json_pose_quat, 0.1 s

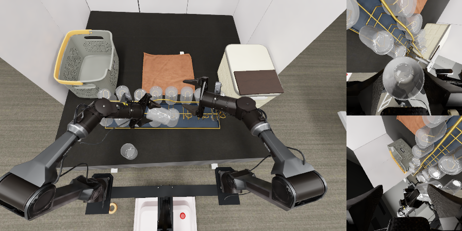R 326 -92 315, 48 81 -33, -59 2 -81, 97. L 275 43 257, 23 -71 -66, 49 -50 72, 67. Camera 0 0 850, 40 -6 -92, -5 -100 4
{"right": {"position": [0.326, -0.092, 0.315], "rotation": [0.578, -0.700, 0.419, 0.000], "gripper": 0.097}, "left": {"position": [0.275, 0.043, 0.257], "rotation": [0.413, 0.866, 0.282, 0.001], "gripper": 0.067}}

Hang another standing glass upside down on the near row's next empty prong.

{"right": {"position": [0.325, -0.092, 0.315], "rotation": [0.578, -0.700, 0.419, 0.001], "gripper": 0.098}, "left": {"position": [0.298, 0.039, 0.289], "rotation": [0.490, 0.806, 0.329, -0.031], "gripper": 0.056}}
